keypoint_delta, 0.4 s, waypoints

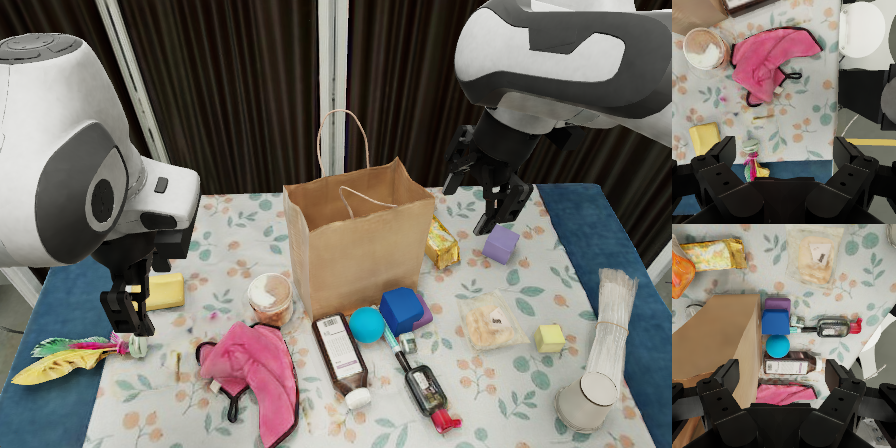R 180 532 483, -24 96 -11, 39 -1 -92, 75. L -224 528 335, 0 100 -3, 1 -3 -100, 85. Camera 818, 0 76 65, 100 0 0

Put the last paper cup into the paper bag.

R635582376496500487519503508
